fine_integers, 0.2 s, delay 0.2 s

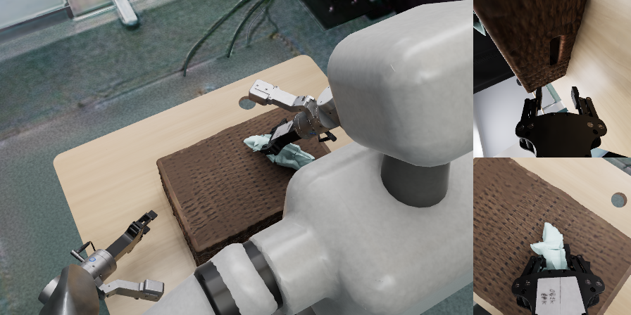R 381 -37 164, 46 36 -81, 60 -80 -1, 27. L 357 279 84, 49 -77 -42, 0 47 -88, 48. Camera -159 295 1100, 48 -23 -84, -45 -89 -2
38093,-3741,16444,-26587,-8878,-8561,2669,35715,27870,8377,-3646,23030,-13733,4818

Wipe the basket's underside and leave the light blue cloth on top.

38641,-903,14570,-26723,-9043,-8545,0,35723,27876,8372,-3647,23049,-13732,4920
